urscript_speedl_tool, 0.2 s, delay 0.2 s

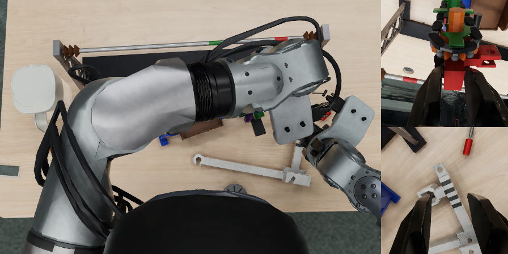R 215 740 127, 5 90 44, 80 23 -56, 34. L 97 590 186, -8 96 25, -95 0 -32, 20. Camera 821, 0 98 18, 100 0 0

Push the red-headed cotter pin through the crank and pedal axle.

speedl(in_tool([0.026, 0.003, 0.050, -0.32, -0.12, 0.11]), a=5) # right
rq_move(152) # right
speedl(in_tool([0.010, -0.002, -0.007, 0.01, -0.01, -0.04]), a=5) # left
rq_move(255) # left
